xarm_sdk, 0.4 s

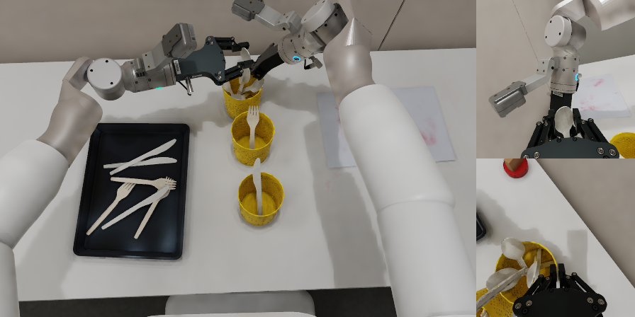R 670 -54 104, 27 47 -84, 85 -53 -2, 4. L 611 -33 233, 25 -97 -8, -94 -22 -24, 28. Camera 149 -10 852, 38 -1 -93, -3 -100 0
right.set_servo_cartesian([669.9, -54.3, 104.5, -178.7, -32.6, 57.6])
right.set_gripper_position(48)
left.set_servo_cartesian([610.8, -33.1, 233.4, -107.4, -75.4, -148.7])
left.set_gripper_position(333)

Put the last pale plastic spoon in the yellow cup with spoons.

right.set_servo_cartesian([669.8, -54.4, 104.4, -178.6, -32.6, 57.5])
right.set_gripper_position(0)
left.set_servo_cartesian([609.5, -24.7, 188.3, -100.2, -76.5, -155.0])
left.set_gripper_position(0)
